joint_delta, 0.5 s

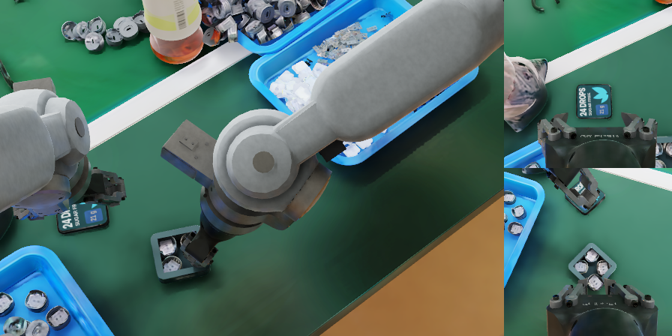R joints 13 69 -82 101 136 -19 58, 440 17 43, 28 12 -95, 38 -93 0, 27. L joints -36 -70 117 -82 -142 23 -16, 576 113 45, 28 -12 -95, -39 -92 0, 86. Camera 36 217 954, 43 -30 -85, -57 -82 0

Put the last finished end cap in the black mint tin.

R498511504492501502503493 L500499501500500500500501
